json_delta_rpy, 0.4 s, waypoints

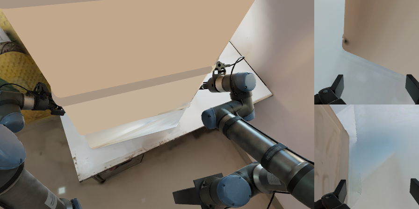R 509 -419 209, 51 15 -85, 7 -99 -13, 88. L 586 253 72, 14 -74 -66, -90 -37 22, 88. Camera 64 33 1002, 42 -23 -88, -24 -96 14

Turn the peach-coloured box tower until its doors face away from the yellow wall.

{"right": {"position": {"x": -14.0, "y": -11.8, "z": -112.2}, "rotation": {"roll": 3.9, "pitch": -3.1, "yaw": 3.3}}, "left": {"position": {"x": 2.6, "y": -2.3, "z": -0.2}, "rotation": {"roll": -0.1, "pitch": 0.1, "yaw": 0.7}}}
